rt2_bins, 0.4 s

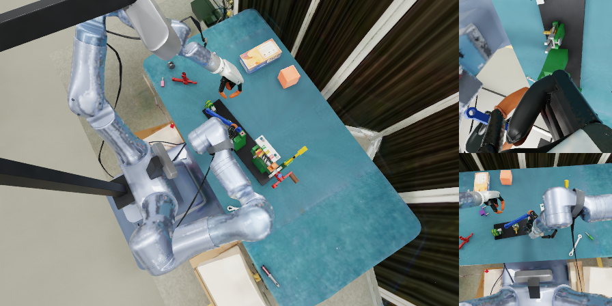R 355 12 276, 96 6 -26, -25 -19 -95, 11, tips -33 97 108, -57 108 137, -43 77 79, -57 76 66, -73 78 56. L 405 152 219, -41 -58 -70, 90 -16 -39, 15, tips 12 97 115, 35 117 140, 30 83 80, 44 81 69, 59 84 56. Camera 197 -224 1051, 12 20 -97, 87 -50 0

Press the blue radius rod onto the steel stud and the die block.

0 128 128 128 128 128 128 255 128 128 128 128 128 128 128 128 128 128 128 128 128 128 128 107 102 154 142 154 180 202 128 128 128 128 128 128 128 128 128 128 128 128 128 128 128
